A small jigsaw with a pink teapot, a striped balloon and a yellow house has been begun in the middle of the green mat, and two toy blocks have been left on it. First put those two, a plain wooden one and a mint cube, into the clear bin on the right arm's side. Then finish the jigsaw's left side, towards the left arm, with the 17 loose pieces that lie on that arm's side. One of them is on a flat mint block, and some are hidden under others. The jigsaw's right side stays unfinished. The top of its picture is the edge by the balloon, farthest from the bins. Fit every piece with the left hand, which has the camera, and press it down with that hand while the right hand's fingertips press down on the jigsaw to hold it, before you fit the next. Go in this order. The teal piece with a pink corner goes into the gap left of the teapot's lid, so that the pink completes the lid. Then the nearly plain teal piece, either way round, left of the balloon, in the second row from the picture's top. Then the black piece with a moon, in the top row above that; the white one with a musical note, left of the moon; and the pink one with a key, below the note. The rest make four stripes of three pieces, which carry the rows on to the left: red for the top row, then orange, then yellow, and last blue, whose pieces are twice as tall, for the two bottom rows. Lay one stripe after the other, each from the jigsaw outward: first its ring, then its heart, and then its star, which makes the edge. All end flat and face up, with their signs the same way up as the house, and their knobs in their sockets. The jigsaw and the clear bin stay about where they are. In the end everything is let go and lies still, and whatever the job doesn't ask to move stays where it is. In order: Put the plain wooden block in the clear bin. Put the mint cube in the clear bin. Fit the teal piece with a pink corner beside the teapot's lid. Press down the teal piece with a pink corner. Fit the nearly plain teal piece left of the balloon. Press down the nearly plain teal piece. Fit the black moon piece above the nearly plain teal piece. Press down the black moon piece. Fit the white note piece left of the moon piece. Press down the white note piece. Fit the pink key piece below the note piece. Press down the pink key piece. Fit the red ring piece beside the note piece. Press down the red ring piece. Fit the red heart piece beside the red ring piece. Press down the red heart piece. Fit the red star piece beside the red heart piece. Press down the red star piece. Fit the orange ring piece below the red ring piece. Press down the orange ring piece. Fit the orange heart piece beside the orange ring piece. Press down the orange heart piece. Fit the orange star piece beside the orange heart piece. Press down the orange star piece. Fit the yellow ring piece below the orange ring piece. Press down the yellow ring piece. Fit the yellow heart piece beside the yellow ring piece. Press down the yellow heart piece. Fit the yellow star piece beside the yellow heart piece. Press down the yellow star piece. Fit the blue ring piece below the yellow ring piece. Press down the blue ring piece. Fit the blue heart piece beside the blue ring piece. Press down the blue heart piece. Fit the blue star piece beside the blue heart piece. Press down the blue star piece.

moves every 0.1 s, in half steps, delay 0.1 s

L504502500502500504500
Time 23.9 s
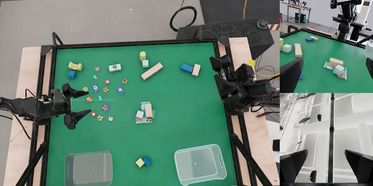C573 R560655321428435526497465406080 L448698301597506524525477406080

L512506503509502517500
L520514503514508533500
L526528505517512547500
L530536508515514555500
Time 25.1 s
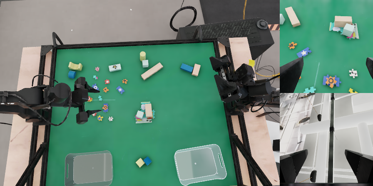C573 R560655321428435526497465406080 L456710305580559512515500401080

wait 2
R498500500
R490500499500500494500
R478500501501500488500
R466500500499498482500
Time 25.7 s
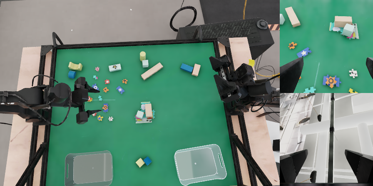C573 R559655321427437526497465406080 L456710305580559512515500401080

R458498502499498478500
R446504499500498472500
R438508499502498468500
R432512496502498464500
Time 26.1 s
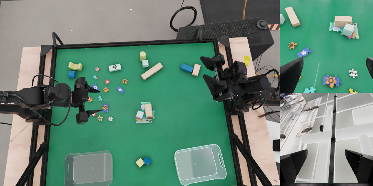C573 R549655321417450525492466406080 L456710305580559512515500401080

R426516498500496458500
R420524494501494454500
R418530494503494452500
R418540490503494450500
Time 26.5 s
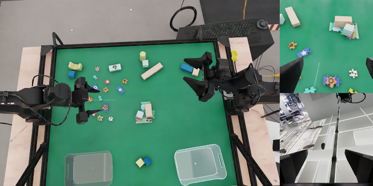C573 R536658320407473523486469406080 L456710305580559512515500401080

R419548488503492448500
R421554484503490446500
R427562484503490444500
R431568478503488442500
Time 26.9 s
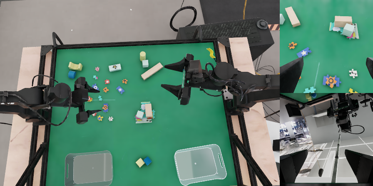C573 R518671317402514517481479404080 L456710305580559512515500401080

R439574479505488442500
R447578475505488442500
R455582476503488442500
R463582474503486444500
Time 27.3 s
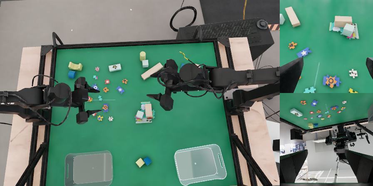C573 R506686312415551510482489402080 L456710305580559512515500401080

R473580475503486446500
R481580473503486446500
R490578471503486446500
R495574474501486448500
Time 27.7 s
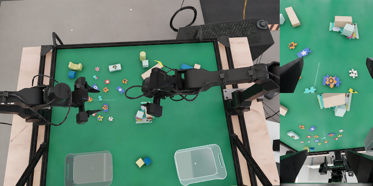C573 R502702307439579504489497401080 L456710305580559512515500401080

R501568476501486452500
R505562476500486456500
R511558479502488458500
R513550481502490462500
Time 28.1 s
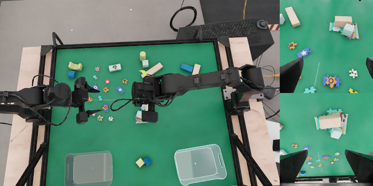C573 R503716303468595501498500400080 L456710305580559512515500401080

R513544483500490466500
R515538487500492470500
R515532489499494474500
R511524489501494480500
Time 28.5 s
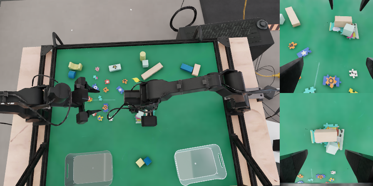C573 R506724300491600500504500400080 L456710305580559512515500401080

R506518492501496486500
R504510496500498492500
R500506498
hold
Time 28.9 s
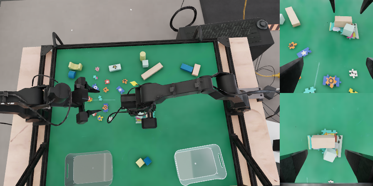C573 R507727298500600500506500400080 L456710305580559512515500401080

hold
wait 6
R500524502
R500568500
R502582500
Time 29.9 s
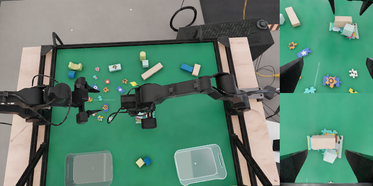C573 R507730298500600500506500400080 L456710305580559512515500401080

R502548502
R500512500
hold
hold
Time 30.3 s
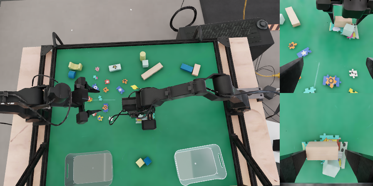C573 R508739298500600500506500400080 L456710305580559512515500401080

hold
hold
R500498500500500500471
R502500500500500500471
R502500502500500500481
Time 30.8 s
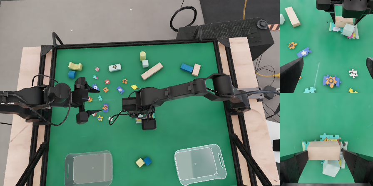C573 R507739298500600500506500400065 L456710305580559512515500401080

R502502500500500500491
R500500498500500500491
R500498500500500500491
R500488500
R500476500
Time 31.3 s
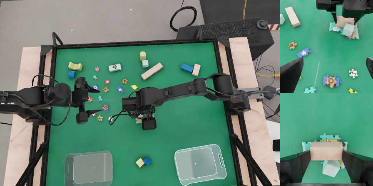C573 R508739298500600500506500400060 L456710305580559512515500401080

R500464500
R498456500
R500454500
R498452502
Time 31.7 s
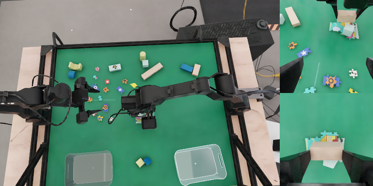C573 R507731298500600500506500400060 L456710305580559512515500401080

R500474502
R500492500
hold
hold
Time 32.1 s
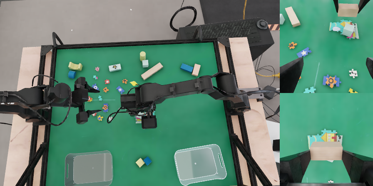C573 R507727298500600500506500400060 L456710305580559512515500401080

R501496488500492500490
R510486455500474500490
R525476411500452500490
R543464372500430500490
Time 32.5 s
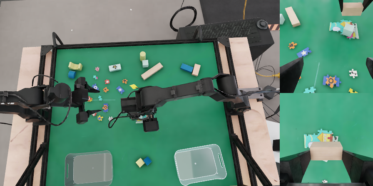C573 R509725292500600500518500402060 L456710305580559512515500401080

R564458351502412502490
R587450340502400502490
R609450342502394500490
R624450355500392500490
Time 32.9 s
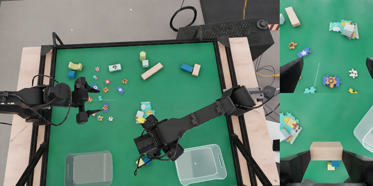C573 R523716262499600499572500431060 L456710305580559512515500401080

R631452375500396502490
R628458399502406502490
R616464424502420500490
R591472451500438500490
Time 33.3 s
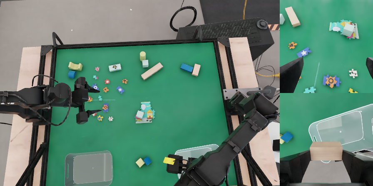C573 R549707238500600499600500493060 L456710305580559512515500401080

R554484473500462500490
R521494491500486500490
hold
hold
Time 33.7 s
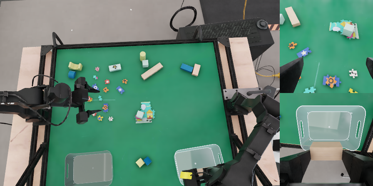C573 R558704233500600499599500516060 L456710305580559512515500401080

hold
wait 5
R498510498
R494534494
R492568492
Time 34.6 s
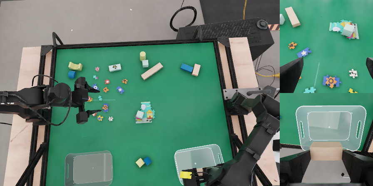C573 R558705233500600499599500516060 L456710305580559512515500401080

R494594492
R496606494
R500608500
R506600508
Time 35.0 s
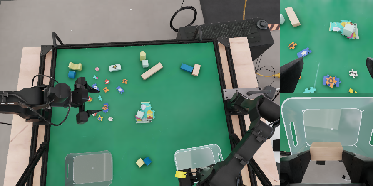C573 R557724232500600499599500516060 L456710305580559512515500401080

R509580511
R506550508
R502520502
R500504500
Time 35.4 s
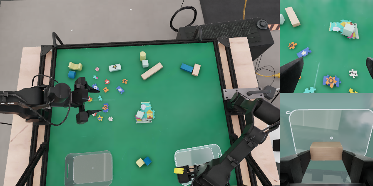C573 R559737234500600499599500516060 L456710305580559512515500401080

hold
hold
hold
R500502500500498500514
R500500500500500500511
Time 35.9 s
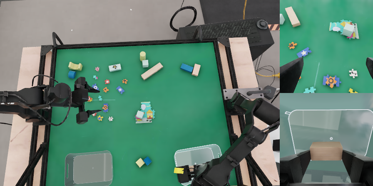C573 R559738234500600499599500516061 L456710305580559512515500401080

R500500500500500500508
hold
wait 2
R500480498
R500464500
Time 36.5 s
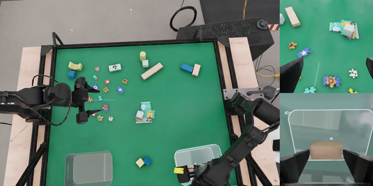C573 R559737234500600499599500516071 L456710305580559512515500401080

R500428500
R500404500
R500394500
R502402500
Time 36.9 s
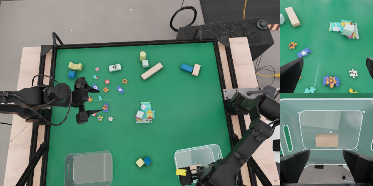C573 R558722234500600499599500516071 L456710305580559512515500401080

R500422500
R500436500
R500468500
R500490502
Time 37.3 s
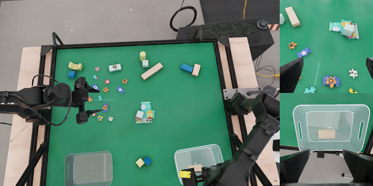C573 R558707233500600499599500516071 L456710305580559512515500401080

hold
hold
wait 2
R490502501500502500500
R461508512502508500500
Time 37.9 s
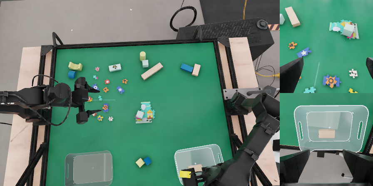C573 R558707233500600499599500516071 L456710305580559512515500401080

R422516528500514500500
R385526548500522502500
R362534571500528502500
R350540598502530500500
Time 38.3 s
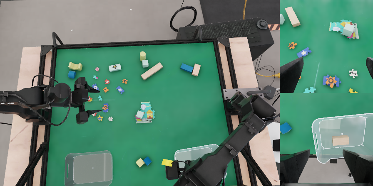C573 R541711240500600499600500504071 L456710305580559512515500401080

R347546622500532500500
R356548644500532502500
R375550655500532502500
R397548657502528500500
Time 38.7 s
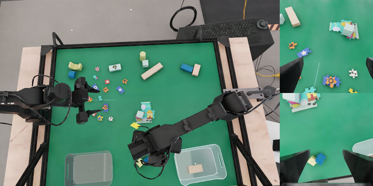C573 R512721266500600499598500482071 L456710305580559512515500401080

R422542642500524500500
R448532613500518500500
R472520571500512500500
R489508525
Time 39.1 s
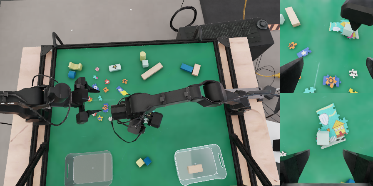C573 R498729291500600499594500467071 L456710305580559512515500401080

R498502504
hold
hold
hold
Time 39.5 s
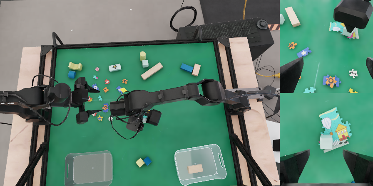C573 R498730293500600499594499466071 L456710305580559512515500401080

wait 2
R500500500500500500481
R500500500500500500481
R500500500502500500488
hold
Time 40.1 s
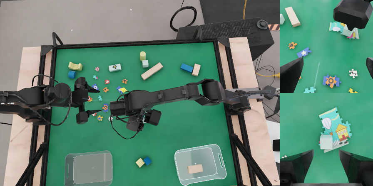C573 R498730293500600499594499466053 L456710305580559512515500401080

hold
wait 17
R500518500
R500554500
R502564500
